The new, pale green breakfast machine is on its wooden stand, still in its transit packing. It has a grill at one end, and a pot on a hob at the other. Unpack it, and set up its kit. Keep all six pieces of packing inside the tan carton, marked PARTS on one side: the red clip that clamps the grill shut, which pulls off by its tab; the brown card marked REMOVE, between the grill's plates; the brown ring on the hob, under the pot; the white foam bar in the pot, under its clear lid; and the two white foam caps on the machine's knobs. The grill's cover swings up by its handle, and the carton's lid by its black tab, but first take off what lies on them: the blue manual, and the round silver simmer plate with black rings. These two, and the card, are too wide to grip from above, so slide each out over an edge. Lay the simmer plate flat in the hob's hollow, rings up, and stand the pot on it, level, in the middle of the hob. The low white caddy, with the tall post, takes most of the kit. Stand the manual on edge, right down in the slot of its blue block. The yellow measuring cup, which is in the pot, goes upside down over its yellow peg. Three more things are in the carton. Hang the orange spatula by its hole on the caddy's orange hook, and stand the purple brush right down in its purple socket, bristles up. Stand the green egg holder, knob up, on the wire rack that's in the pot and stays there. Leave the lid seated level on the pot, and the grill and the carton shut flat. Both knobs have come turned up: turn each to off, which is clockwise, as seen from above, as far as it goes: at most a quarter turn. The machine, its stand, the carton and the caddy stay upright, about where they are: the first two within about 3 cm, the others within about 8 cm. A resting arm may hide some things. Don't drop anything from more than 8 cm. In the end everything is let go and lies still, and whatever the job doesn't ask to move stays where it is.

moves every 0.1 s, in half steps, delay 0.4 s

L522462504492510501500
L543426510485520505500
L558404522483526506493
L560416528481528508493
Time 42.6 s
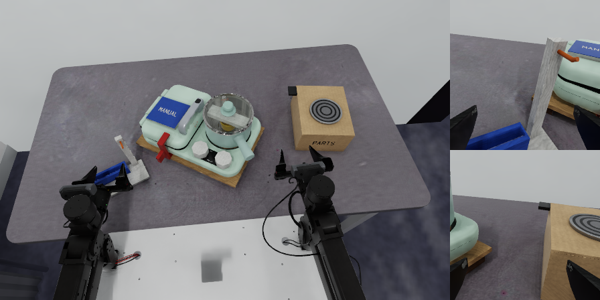C560 R554682354489512599599495512088 L411682339499517599599486503088

L563426536479526508493
L570432541481526510500
L576442547481526510495
L575448551483526510500
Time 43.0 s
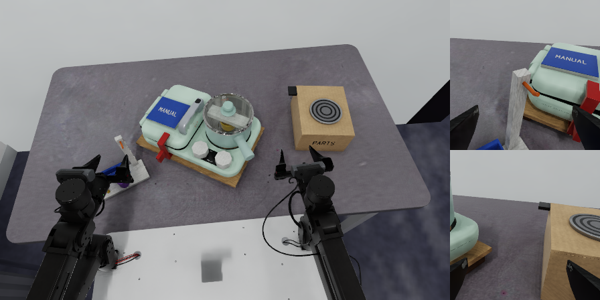C560 R554682354489512599599495512088 L421665342513527595599488490082

L572464545485522511495
L567474539489520509500
L561480534489518509500
L563484534491516509500
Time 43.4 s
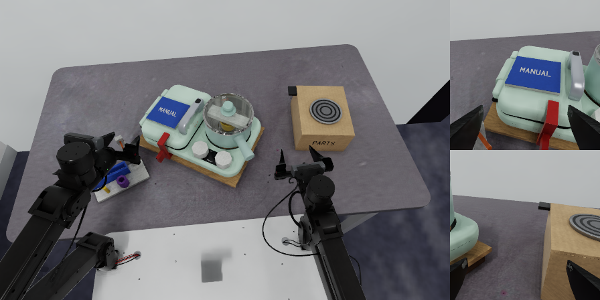C560 R554682354489512599599495512088 L435652352527539588596491474076

L567488533491518509500
L565492532491516509500
L568496529491516509494
L570500527491516509494
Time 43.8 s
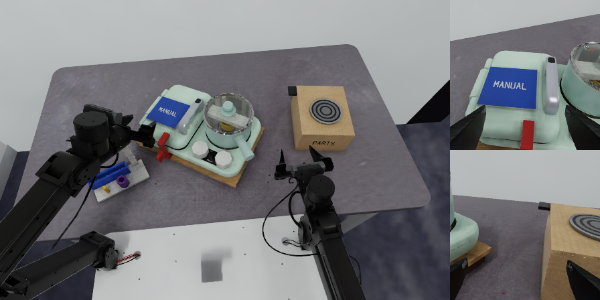C560 R554682354489512599599495512088 L447647359536546581593493463072

L568502527491516509500
L570506525493516509500
L574512521493516509500
L573512519493514509500
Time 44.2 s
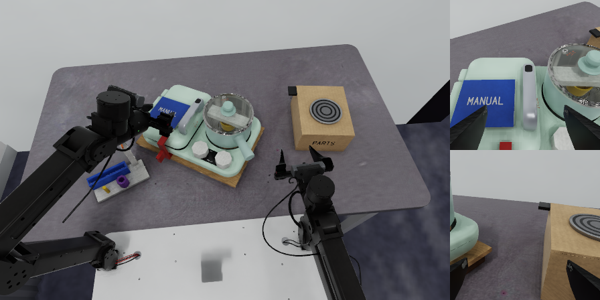C560 R554682354489512599599495512088 L462645365542553573588495453067

L573514517493514509495
L573518515495514508495
L567522512495514508500
L543516508495510506500
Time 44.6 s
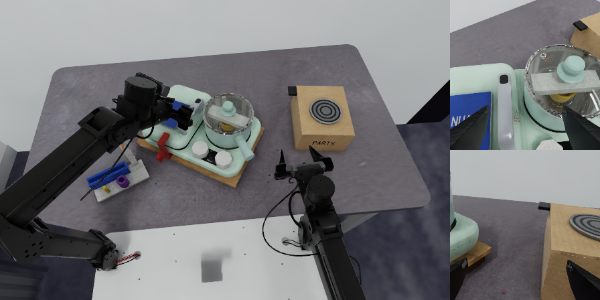C560 R554682354489512599599495512088 L474646369546558567584496446067

L536514503497508506500
L538514504497508506500
L540518502497508506500
L530518503497506506500
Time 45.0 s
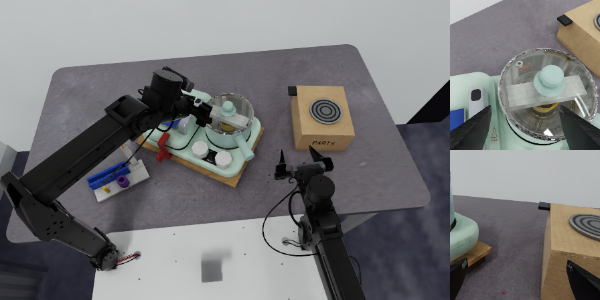C560 R554682354489512599599495512088 L485649372548562562580497440062

L526514502498506504500
L522512502498504504500
L520512502498504504500
L520512502498504504500
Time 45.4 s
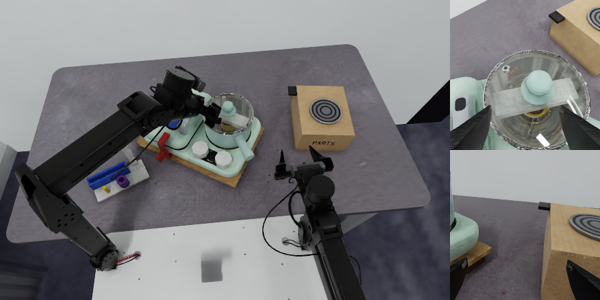C560 R554682354489512599599495512088 L491650372550564559578498437062

L520512502500504504500
L520512500500504504500
L514510501
L508508503
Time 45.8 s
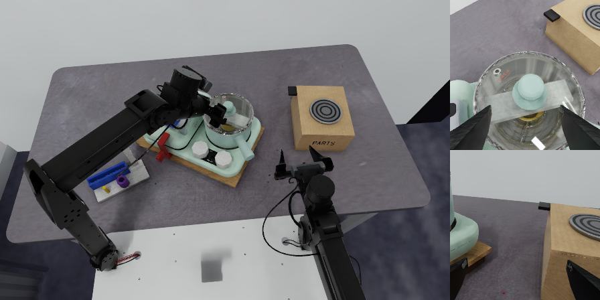C560 R554682354489512599599495512088 L494651372550565558576498436062

L504508502
L504508502
L504508502
L504508502
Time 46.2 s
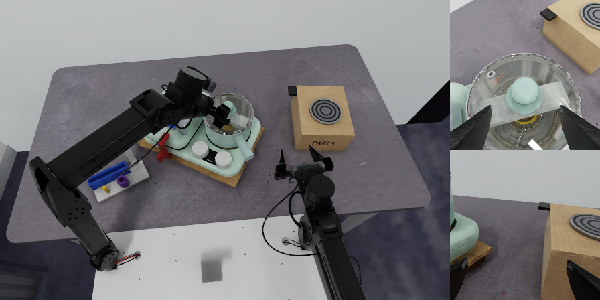C560 R554682354489512599599495512088 L496651372550565557576499435062

L504508500
L504506500
L502504500
L502504500
L504502500
L504502500
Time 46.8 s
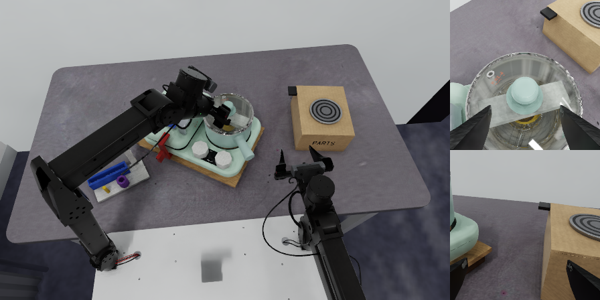C560 R554682354489512599599495512088 L496652372550566557576499434062

L502502500
hold
hold
L502504500
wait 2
L516522518
L529542535
L527540533
L520522526
L518510524
L512508517502500498460
L505504509500500498460
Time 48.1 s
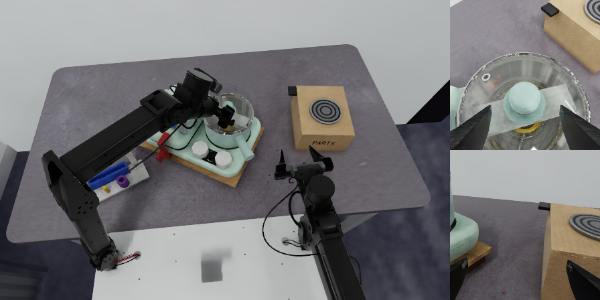C560 R554682354489512599599495512088 L500659376549567556575500434062

L502496504502500498468
L502496504502500498481
L502496504502500498481
L502494504500500498481
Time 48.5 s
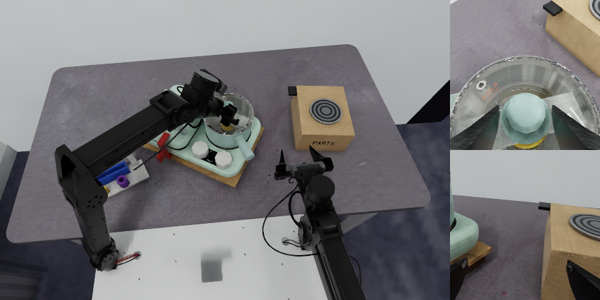C560 R554682354489512599599495512088 L502661379549567556575500434034

L502456504
L502416504
L500428502502500496483
L500464500503500494483
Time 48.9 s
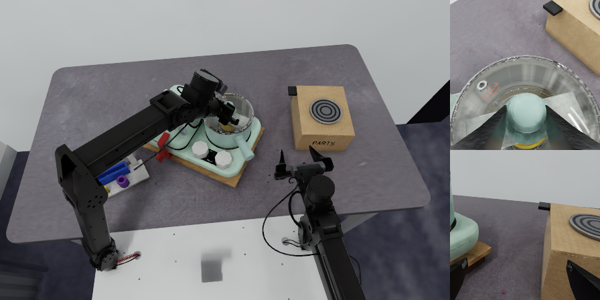C560 R554682354489512599599495512088 L502661379548567556575500434034

L502496500500500498483
L504494502
L504490504
L504488504
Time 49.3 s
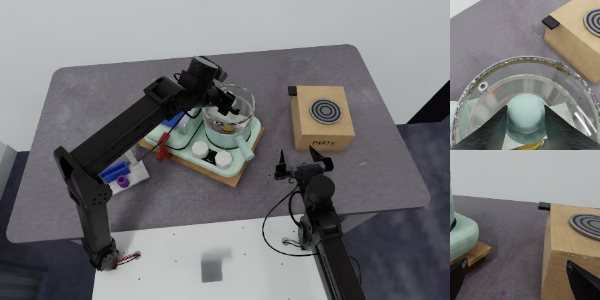C560 R554682354489512599599495512088 L502651379549567556575500434033

L504488504503500494490
L504486504505500494490
L506486505505500494490
L506482505505500494490
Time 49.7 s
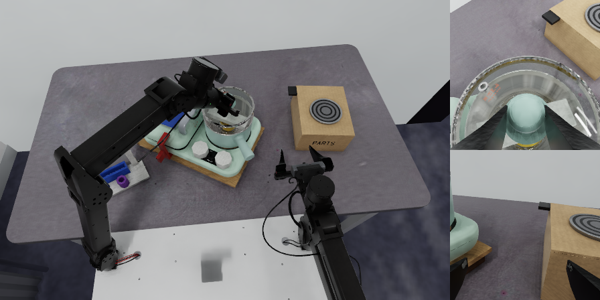C560 R554682354489512599599495512088 L502653379548568555575500434033

L506480505505500494490
L506480505505500494490
L506482505505500494490
L506484505505500494490
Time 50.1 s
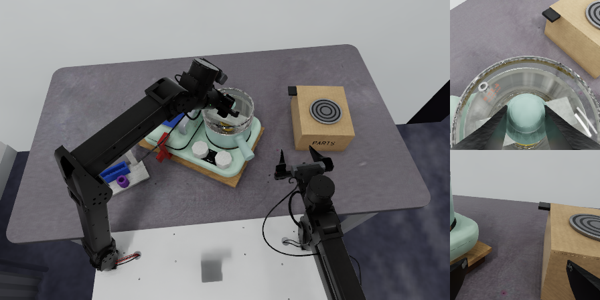C560 R554682354489512599599495512088 L501653379548568555575500434033

L504484504505500494490
L476482516505492494490
L449482525507486493490
L430478536509480491490
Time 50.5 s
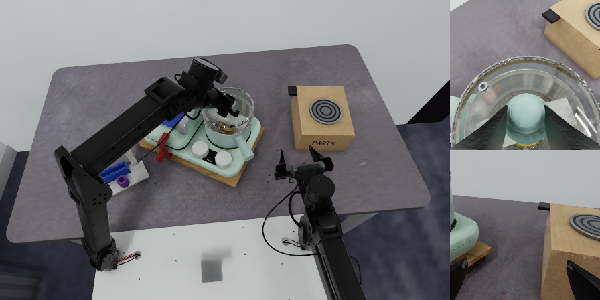C560 R554682354489512599599495512088 L501653379548569555575500434033

L453474528509486491490
L456476524509486493490
L446482521509486493490
L429484525509482493490
L452480521509486491490
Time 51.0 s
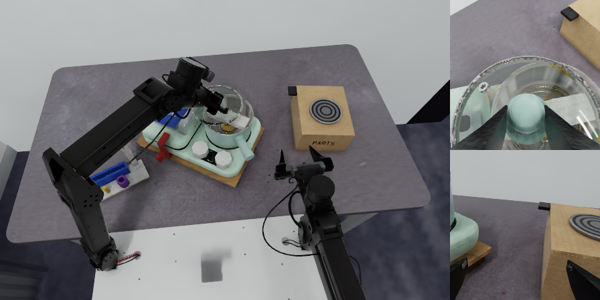C560 R554682354489512599599495512088 L490653383543567560581500442033

L454480520509488491490
L446486521507486493490
L429488525507482493490
L452484520509486495490
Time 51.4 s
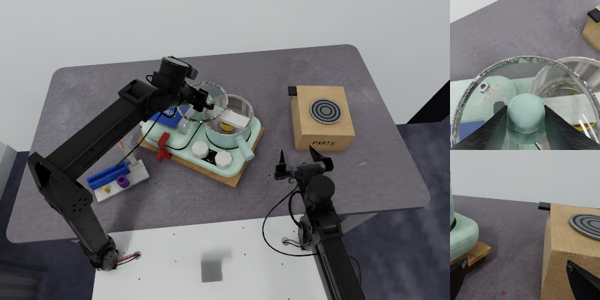C560 R554682354489512599599495512088 L479654386537566565586501449033

L454484518509488495490
L446488517509486493490
L428492521509482495490
L450486519509488495490
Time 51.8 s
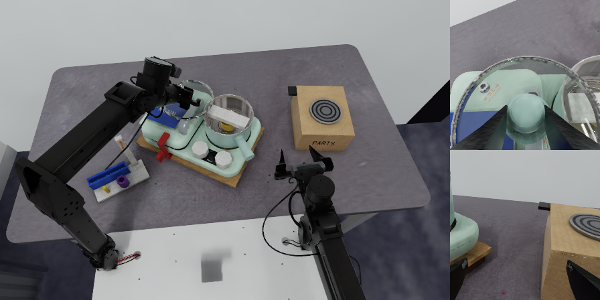C560 R554682354489512599599495512088 L467655389531566568591500458033

L452486518509488495490
L444490515509488495490
L428494515508484497490
L452488514508488497490
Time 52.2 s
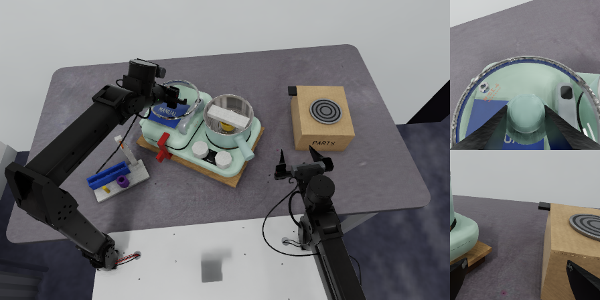C560 R554682354489512599599495512088 L456657391525565571594500466033

L453488510508490497490
L443492507508488497490
L425494507508482497490
L451490509508488497490
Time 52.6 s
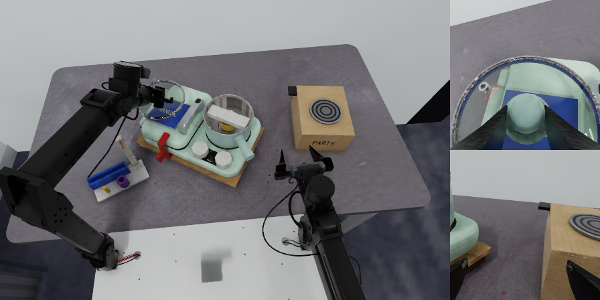C560 R554682354489512599599495512088 L443659392519565573597500475033

L451488505510488497490
L444492501510488497490
L428496499508484499490
L451490503508488499490
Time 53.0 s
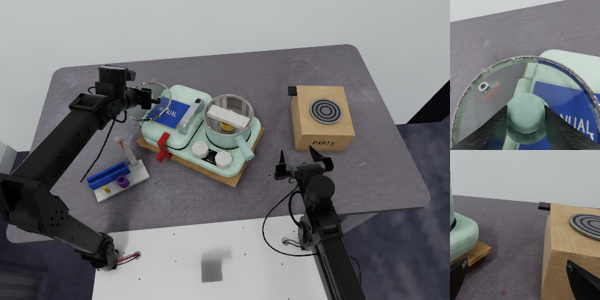C560 R554682354489512599599495512088 L432661392513566574599500484033

L452490499510488499490
L442492494510486499490
L426496493510484499490
L450490499510488499490
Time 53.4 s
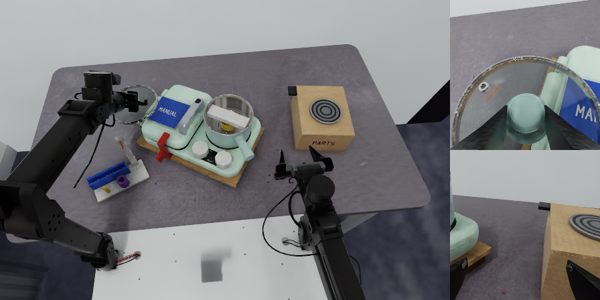C560 R554682354489512599599495512088 L421664391506566575600500493033

L452490495510490501490
L445492489510488499490
L429498483508482501490
L453492491508488501490
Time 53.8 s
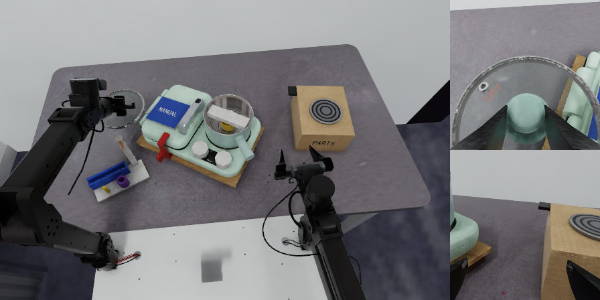C560 R554682354489512599599495512088 L410667388498565576600500502033

L455492488510488501490
L446494481510486501490
L432500475510482501490
L455494488510488501490
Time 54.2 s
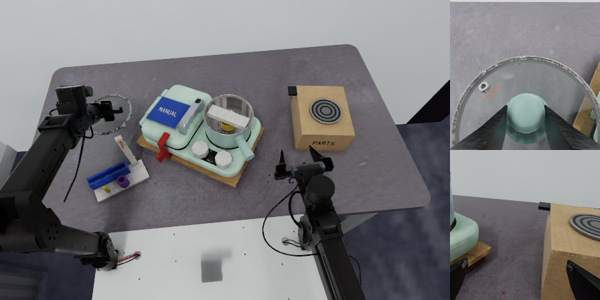C560 R554682354489512599599495512088 L398670384491565575599499512033

L457492486510490503490
L450494477510486503490
L437500468510482503490
L456494480508488503490
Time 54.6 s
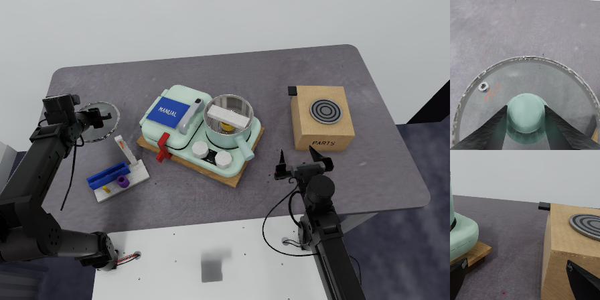C560 R554682354489512599599495512088 L389673379484565574598500522033

L458492480510488503490
L453496471510486503490
L442504460508482503490
L460496476508488503490
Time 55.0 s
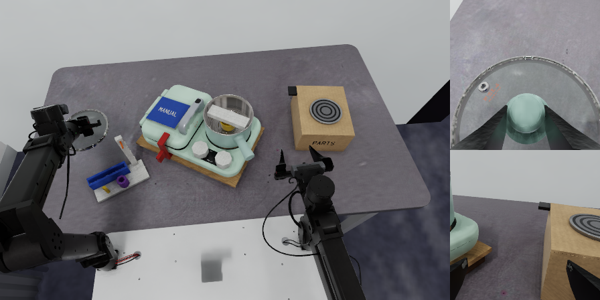C560 R554682354489512599599495512088 L379676372477565572595500531033

L464494474510488503490
L459498466510486505490
L448506455508480505490
L462498472508486505490
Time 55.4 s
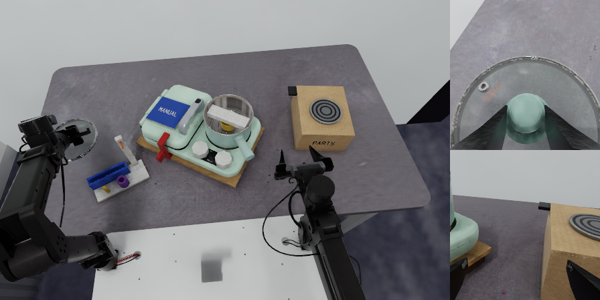C560 R554682354489512599599495512088 L371679365469565570591500541033

L464498472510486505490
L461504464510484505490
L454512453508480505490
L467502471508486505490
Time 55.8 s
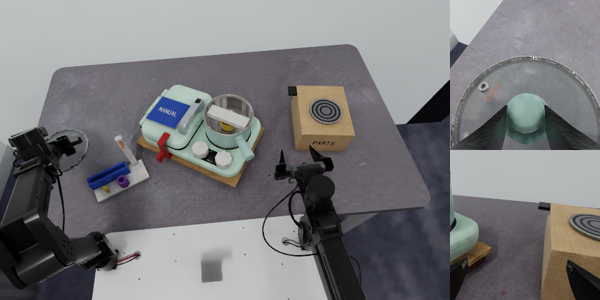C560 R554682354489512599599495512088 L363684356461564566586500551033

L466504473508486505490
L463512466508482503490
L458522456504478502490
L469508471506484505490
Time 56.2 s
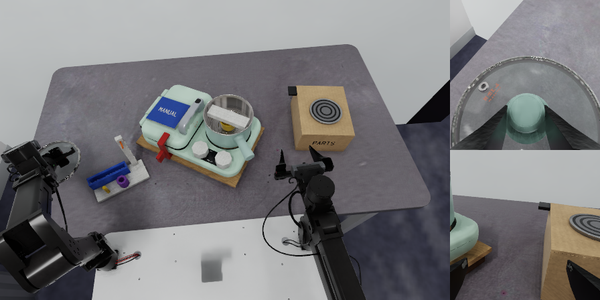C560 R554682354489512599599495512088 L357689347454564561580500560033

L474514475506486505490
L473526471508484505490
L471538463506482503490
L478518480506488505490
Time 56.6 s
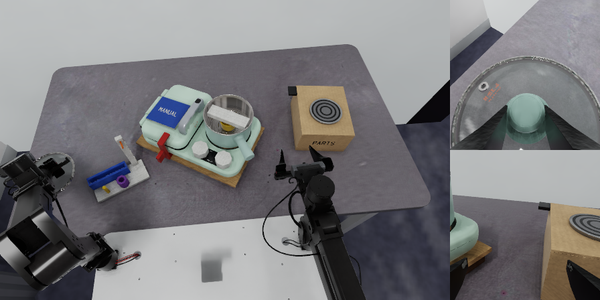C560 R554682354489512599599495512088 L352695339449566555573501568033

L484514500507494507490
L487522511509498509490
L491516509507500507490
L495502508508500503490
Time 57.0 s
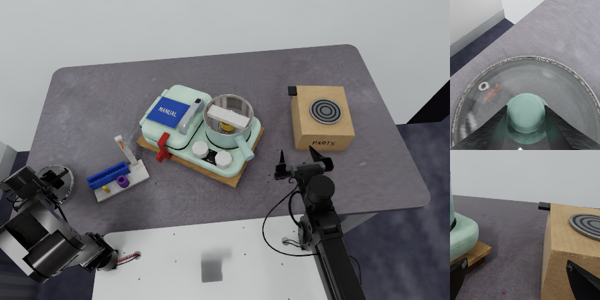C560 R554682354489512599599495512088 L349704332445568549566500575033

L504506504
L504506502504502498524
L506504503502502496524
L504500500502500498517
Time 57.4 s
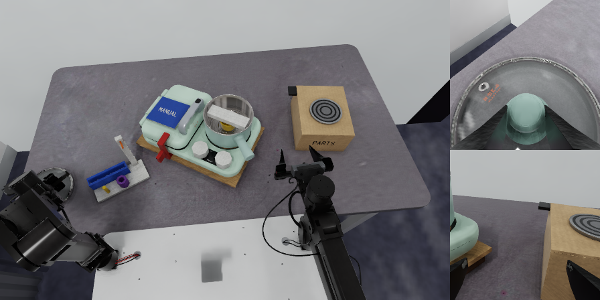C560 R554682354489512599599495512088 L347706333441563550566502575033

hold
L524474480
L548452460
L537470469
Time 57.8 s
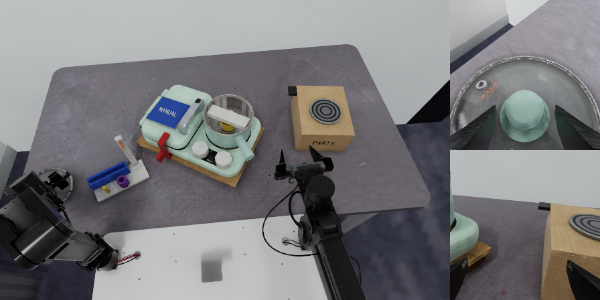C560 R554682354489512599599495512088 L347707333442564551566501575055

L520502484497500494500
L507508495499500494500
hold
hold
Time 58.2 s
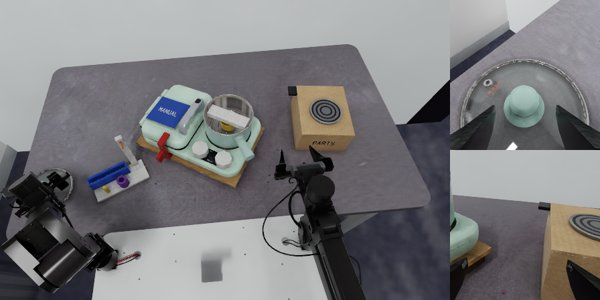C560 R554682354489512599599495512088 L352700329441561552566501575056

hold
hold
R492472501486496497492 L514486503502512500500
R482446504475490492493 L526474504502526500500
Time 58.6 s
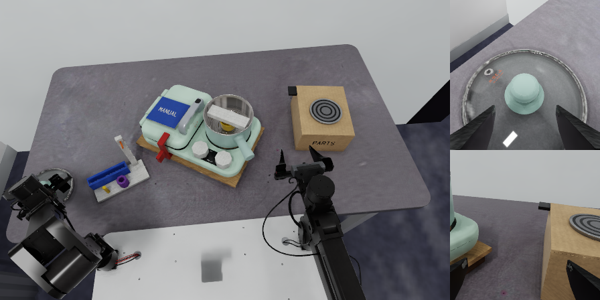C560 R554682354489512599599495512088 L353701328442564551566500575056

R482440504480490494500 L526478504500528500500
R477450510477490492492 L530480505498530500500
R474448516469488491492 L534476503498534500500
R481450514477490492500 L528478505498530502500
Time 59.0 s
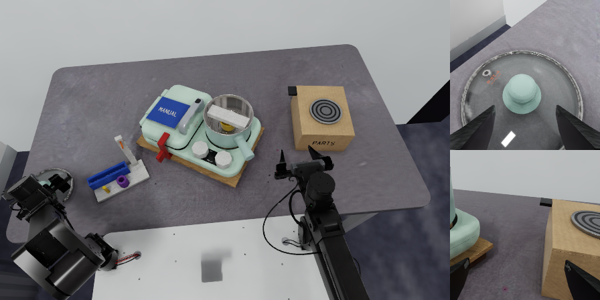C560 R553677354487520597599495514081 L355698328445563556571499571056

R476458520477490492492 L532478505498532500505
R469456529469488489492 L534474503498534500505
R475460526477490492500 L530478505500530500500
R473468530477490492492 L532480505500530500500
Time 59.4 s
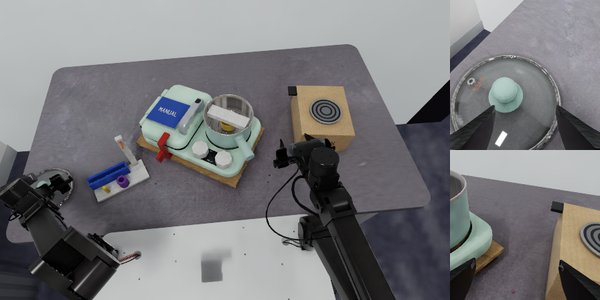C560 R549667357482536592597493522074 L360694329457563565582499557056

R464470539471486491492 L536474503500534502500
R469472533476488494500 L530476505500530502500
R467482533477488492492 L532478503500532500500
R458482542471486489493 L536474503498536500500
